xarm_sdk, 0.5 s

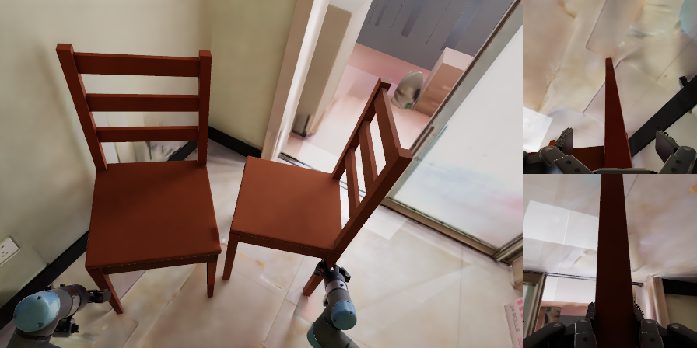R 537 -474 337, 84 -18 -52, 21 98 1, 38. L 379 353 409, 47 -2 -88, 1 100 -2, 88. Camera -10 8 1447, 66 -15 -74, -5 -99 16
right.set_servo_cartesian([537.5, -474.3, 336.5, 178.8, 58.9, 166.7])
right.set_gripper_position(365)
left.set_servo_cartesian([378.6, 353.5, 409.2, -178.8, 28.2, 179.9])
left.set_gripper_position(850)

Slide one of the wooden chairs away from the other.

right.set_servo_cartesian([532.2, -463.5, 337.4, 179.2, 59.5, 167.4])
right.set_gripper_position(0)
